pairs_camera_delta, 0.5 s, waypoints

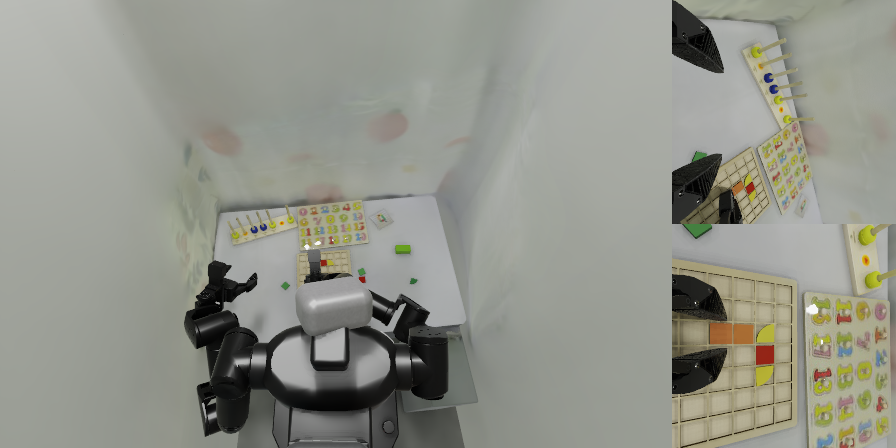R -77 216 1508, -3 -1 100, 100 -7 3, 33. L -334 163 1317, 25 -38 89, 95 26 -16, 92. Camera 1444, -1 -49 -87

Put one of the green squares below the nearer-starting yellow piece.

R: position x=+5 y=-6 z=-12 rotation rx=-0.1 ry=-0.3 rz=-0.1 grip=+4
